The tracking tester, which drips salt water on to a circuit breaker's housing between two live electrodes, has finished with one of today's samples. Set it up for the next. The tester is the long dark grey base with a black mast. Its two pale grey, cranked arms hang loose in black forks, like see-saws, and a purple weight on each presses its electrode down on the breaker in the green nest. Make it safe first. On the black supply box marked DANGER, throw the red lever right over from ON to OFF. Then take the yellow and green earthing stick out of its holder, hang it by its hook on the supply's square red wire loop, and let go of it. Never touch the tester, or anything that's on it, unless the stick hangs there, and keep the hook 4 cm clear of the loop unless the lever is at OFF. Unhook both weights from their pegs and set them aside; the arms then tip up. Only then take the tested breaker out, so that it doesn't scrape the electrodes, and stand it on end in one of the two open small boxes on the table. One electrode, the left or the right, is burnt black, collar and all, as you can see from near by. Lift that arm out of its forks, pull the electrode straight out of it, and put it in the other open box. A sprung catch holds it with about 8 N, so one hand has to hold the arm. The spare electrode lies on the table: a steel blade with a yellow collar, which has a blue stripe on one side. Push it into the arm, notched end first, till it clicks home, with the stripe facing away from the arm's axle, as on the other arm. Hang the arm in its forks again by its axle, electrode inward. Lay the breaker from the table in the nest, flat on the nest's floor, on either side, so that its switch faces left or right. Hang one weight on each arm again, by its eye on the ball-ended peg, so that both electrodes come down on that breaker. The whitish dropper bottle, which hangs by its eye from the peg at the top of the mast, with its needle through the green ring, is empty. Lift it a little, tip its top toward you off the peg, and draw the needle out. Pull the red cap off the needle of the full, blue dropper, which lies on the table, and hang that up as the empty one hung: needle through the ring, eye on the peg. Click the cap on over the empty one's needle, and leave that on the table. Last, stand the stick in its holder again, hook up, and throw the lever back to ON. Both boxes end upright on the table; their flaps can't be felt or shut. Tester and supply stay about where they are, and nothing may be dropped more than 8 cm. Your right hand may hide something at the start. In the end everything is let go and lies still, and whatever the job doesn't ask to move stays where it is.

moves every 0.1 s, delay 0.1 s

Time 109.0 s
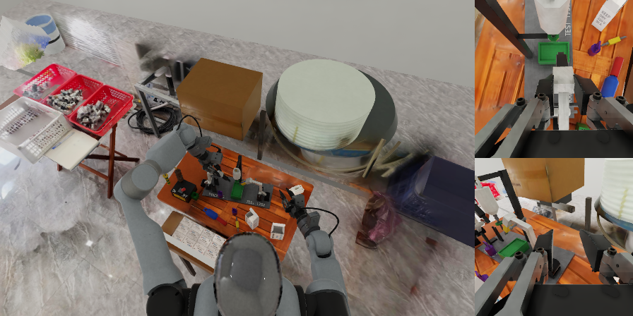C555 R549789411463523590593514535034e588788255 L476787430545589488478498402024e417688357

R489495495499495503500 L496493489498498496490
R487495494499495503500 L495493488498498495490
R488493495500495503500 L496492488498498495490
R488493495500494504500 L496492488498498495490
R488494495500495504500e512495503 L496492487498498495490
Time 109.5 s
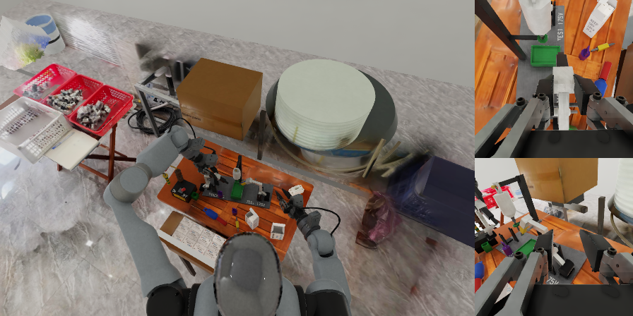C555 R543786408454521586588520543034e592787255 L473784424552585487481496402024e411687354

R494497497500497502500e513495502 L498494491498499496490
R491498496499496502500 L500493494499499496490
R488496495499495503500 L502492494499498494490
R487496495500494503500 L500491493498498494490
R486496495499494503500 L500491493498498494490
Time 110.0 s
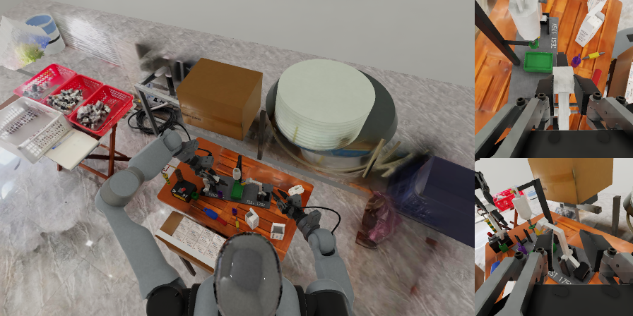C555 R538784406446519582583525549034e596785257 L472782420559580485484494402024e405688350

R487497496499495504500e512496506 L501492493498498494490
R487496495500495504500e513495506 L500493493498498495490
R488499495499494502500 L503493494499499495490
R486497496499494503500 L505492495499499494490
R486496497499494503500 L505492496499498493490
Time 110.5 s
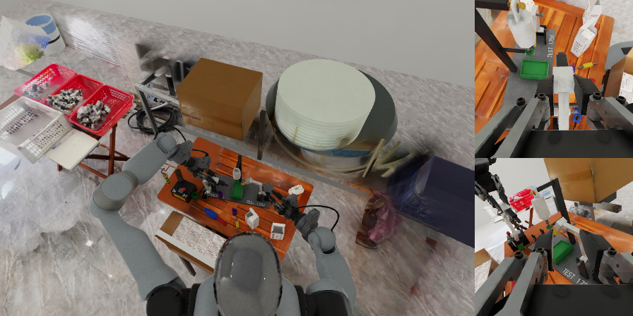C555 R531782403437516576576530557034e600784259 L472779417566573484486492401024e400689347

R486498496499494504500 L505493496498498494490
R486498496499494504500 L506492496499498494490
R487499497499495503500e512495509 L506492497499498494490
R493499499491499509500e506498505 L508492498499498492490
R498501500484502515500 L512492498500498491490
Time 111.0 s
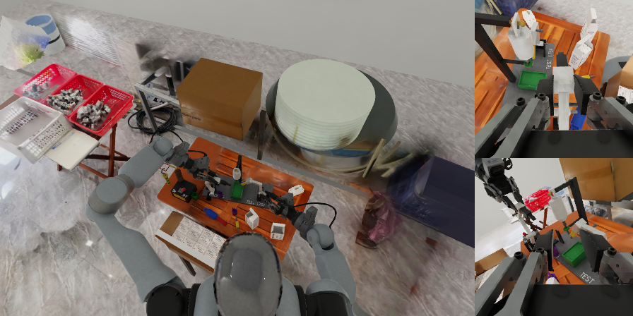C555 R524780402429513569568539562034e601784263 L475776415574565485488491401024e397691345

R500500500482503517500 L514492498500498490490
R502500501485503515500e497501499 L512493498499498491490
R502500501486503513500e504498499 L513496499500499492490
R501503500485503513500 L514497499501499492490
R499501500485503514500 L516497499501499491490
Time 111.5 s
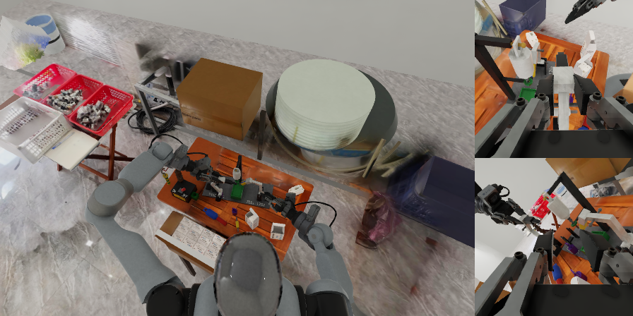C555 R524780402428514568555572543034e599785263 L481774414583554486489492401024e395696345

R501499500486503515500e500500499 L515497498501499491490
R501498500489503511500e513493501 L512498499501499494490
R500503499489502508500 L511499499501499494490
R498501498489501511500 L513500498501499493490
R500500500489502512500e508496501 L514503496501500493490
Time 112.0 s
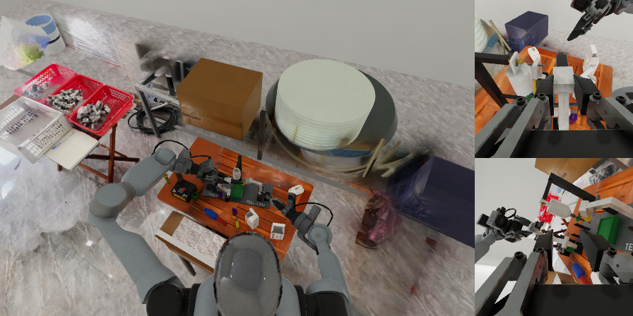C555 R524780401428514568537590521034e598786262 L488774413589543488489495401024e394701345

R502502501488503511500e516492502 L513503496501500493490
R500504499488502509500 L513502498502499494490
R498501499490501509500 L512501498501499494490
R496498500495499506500e518491507 L511501497501500495490
R494498500499498502500e528486511 L509503497501500496490
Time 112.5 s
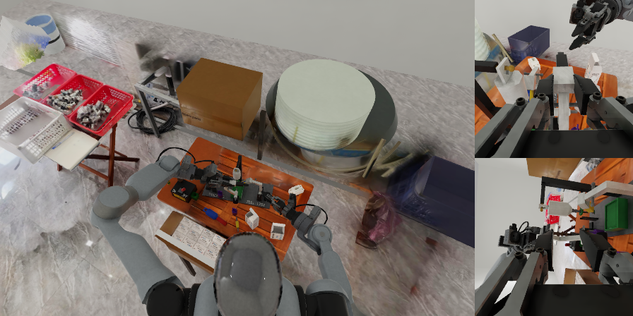C555 R524780401428513568520598502034e600784263 L493776411593534489489498401024e394706346

R492501499500497500500 L508502498501500496490
R491501498499496502500 L507501497501500497490
R494500500499497502500e520488512 L507501498501500497490
R495500501e525484513 L507500498501500497490
R494502499500498500500 L506501499
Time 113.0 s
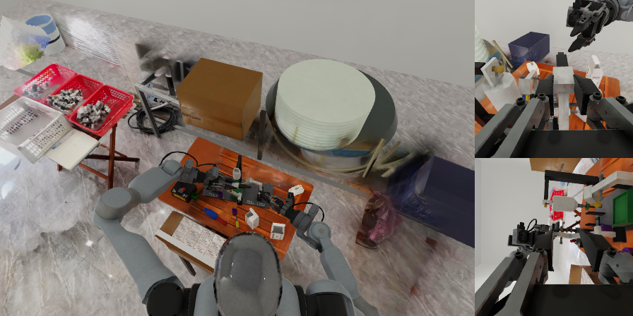C555 R521780401425512565517599502034e609779268 L496779409595529489489499401024e395709347

R493501498499497501500 L505499500501500497490e498510499
R496500499e513490510 L506499499501500497490e498512498
R496500500500498501500e516488510 L503500499
R495500499 L502500500501499498490
R495501499499498501500 L504499500501500497490
